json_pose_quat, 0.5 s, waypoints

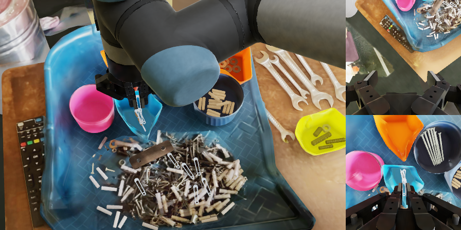R 463 46 97, 0 0 -100, 0 -100 0, 6. L 335 277 305, 0 0 -100, -66 -75 0, 85. Camera 84 58 742, 46 -9 -88, -19 -98 0
{"right": {"position": [0.463, 0.046, 0.097], "rotation": [0.000, 1.000, 0.000, 0.000], "gripper": 0.006}, "left": {"position": [0.335, 0.277, 0.305], "rotation": [0.001, 0.936, -0.351, -0.001], "gripper": 0.085}}

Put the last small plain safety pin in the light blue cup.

{"right": {"position": [0.464, 0.045, 0.077], "rotation": [0.001, 1.000, 0.000, -0.001], "gripper": 0.000}}
